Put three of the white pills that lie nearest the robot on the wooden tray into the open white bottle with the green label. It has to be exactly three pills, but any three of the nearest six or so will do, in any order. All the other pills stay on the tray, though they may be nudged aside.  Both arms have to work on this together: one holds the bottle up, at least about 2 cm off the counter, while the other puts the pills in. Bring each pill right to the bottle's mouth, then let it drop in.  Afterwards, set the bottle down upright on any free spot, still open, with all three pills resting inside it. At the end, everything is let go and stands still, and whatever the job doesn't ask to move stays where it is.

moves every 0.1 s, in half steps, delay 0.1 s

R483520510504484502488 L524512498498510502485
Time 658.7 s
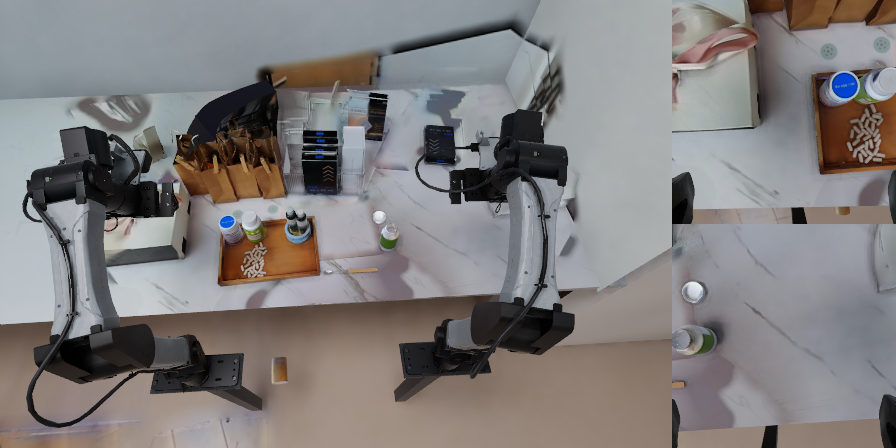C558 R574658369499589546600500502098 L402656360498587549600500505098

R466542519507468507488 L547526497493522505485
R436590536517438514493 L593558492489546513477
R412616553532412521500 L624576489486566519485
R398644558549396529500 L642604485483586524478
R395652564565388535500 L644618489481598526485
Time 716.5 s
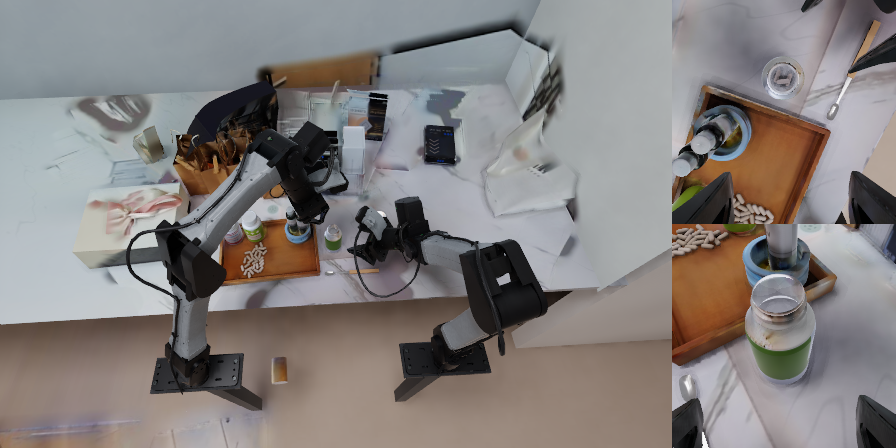C558 R511711370423555532539502592075 L487679371524596512546499411059

hold
hold
hold
hold
hold
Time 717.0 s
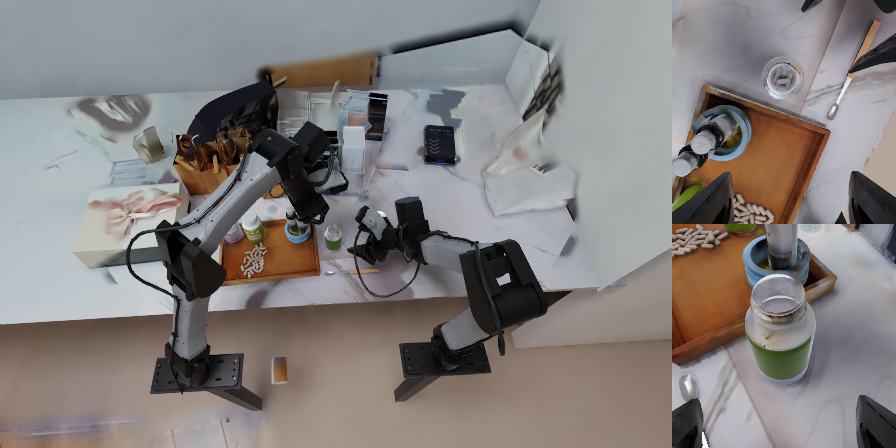C558 R511711370423555532539502592075 L487680371524596512546499411059

done
